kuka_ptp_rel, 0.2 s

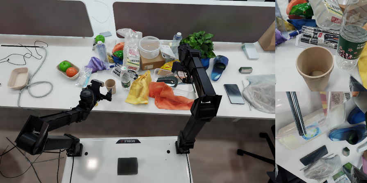R joints 3 97 95 -70 31 -70, 374 -377 220, 27 -49 -83, 86 -26 44, 87. L joints -25 72 21 34 -1 0, 337 146 135, 86 -38 -33, -40 -91 0, 87. Camera -185 -37 925, 53 -2 -85, -3 -100 1

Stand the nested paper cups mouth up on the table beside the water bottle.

R: GRIP(87.8)
L: PTP_REL {A1 -0.07, A2 -2.29, A3 0.36, A4 -2.34, A5 -0.09, A6 -0.16}
L: GRIP(87.4)
